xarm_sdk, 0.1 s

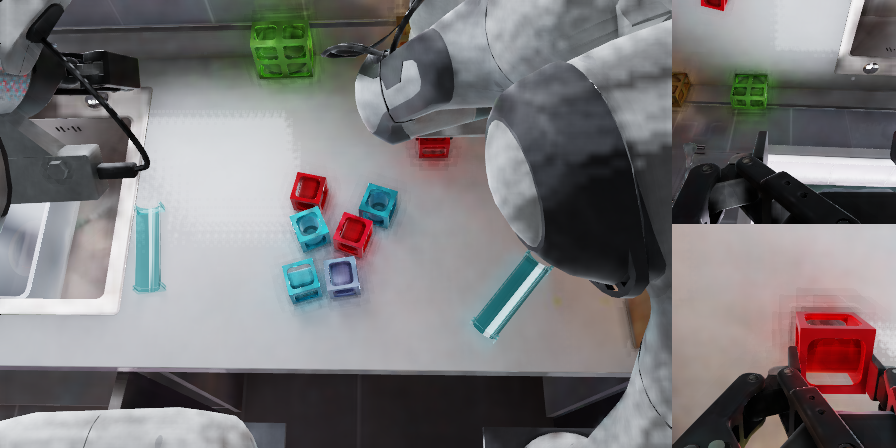R 501 -77 42, 0 -2 -100, -1 100 -2, 45. L 350 288 402, 49 0 -87, -3 100 -2, 88. Camera -2 2 912, 37 7 -92, 2 -100 -7
right.set_servo_cartesian([501.2, -77.0, 42.4, -179.0, 0.1, -179.3])
right.set_gripper_position(439)
left.set_servo_cartesian([350.3, 288.2, 402.2, -178.6, 29.5, -177.7])
left.set_gripper_position(850)

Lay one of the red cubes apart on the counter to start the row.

right.set_servo_cartesian([503.9, -74.9, 36.5, -180.2, -0.3, -179.5])
right.set_gripper_position(46)
